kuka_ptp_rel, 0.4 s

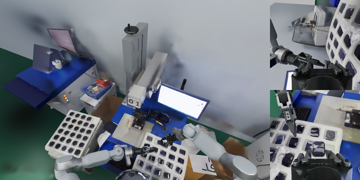R joints 28 28 -86 94 46 -13 -51, 455 -199 129, 5 57 -82, 100 -9 -1, 40. L joints 25 -45 54 -105 43 -10 -7, 384 -143 158, 20 -96 -17, -3 17 -99, 32. Camera -40 -18 1295, 68 4 -73, 5 -100 -1

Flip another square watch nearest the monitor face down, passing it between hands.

R: PTP_REL {A1 1.06, A2 -2.47, A3 -0.09, A4 0.63, A5 -2.40, A6 6.85, A7 -6.41}
R: GRIP(0.0)
L: PTP_REL {A1 -0.01, A2 -1.98, A3 -0.05, A4 1.08, A5 0.06, A6 0.54, A7 0.69}
L: GRIP(33.1)
